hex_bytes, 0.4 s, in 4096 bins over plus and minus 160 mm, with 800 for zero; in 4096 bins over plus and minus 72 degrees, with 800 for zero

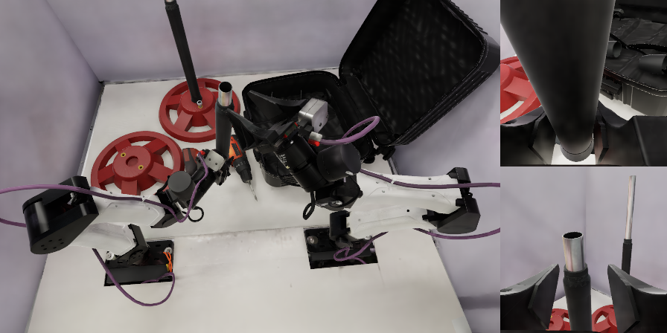R -18 380 342, -62 -57 54, 66 0 75, 57. L -85 697 431, 55 -3 83, 82 20 -53, 35. Camera 870, -2 87 49, 100 2 0

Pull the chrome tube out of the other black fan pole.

8047FE80280080080064D800800800800800800FFF
